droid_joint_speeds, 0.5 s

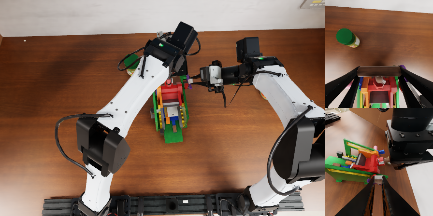R joints 3 109 82 -44 -61 -95, 398 -82 182, 13 88 -46, 91 8 41, 15. L joints -34 124 121 -64 -16 -35, 453 7 182, 47 1 -88, 7 -100 2, 72. Camera 67 31 785, 36 0 -93, -2 -100 -1

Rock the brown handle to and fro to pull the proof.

[0.00, 0.00, 0.00, 0.00, 0.00, 0.00, 0.87, -0.21, -0.49, -0.68, 0.30, -0.23, -0.15, 0.29]
